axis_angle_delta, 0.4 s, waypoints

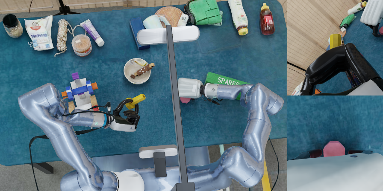R 387 -155 14, -8 2 -100, 24 97 1, 57, tips -9 86 127, -23 132 146, -25 79 89, -39 79 74, -58 82 68. L 322 68 181, 88 -45 -15, -42 -57 -71, 24, tips 3 97 119, 24 117 143, 24 77 86, 39 75 74, 56 75 66. Camera -133 70 1474, 35 -3 -94, -8 -100 0

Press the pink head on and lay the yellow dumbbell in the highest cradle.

right position: -0.2 -0.1 -0.3; rotation: -0.49 0.76 0.42 0.3; gripper: 6.4; thumb: 0.0 0.1 -0.1; middle: 0.0 0.0 0.0
left position: 0.0 0.0 0.0; gripper: 0.0; thumb: 0.0 0.0 0.0; middle: 0.0 0.0 0.0
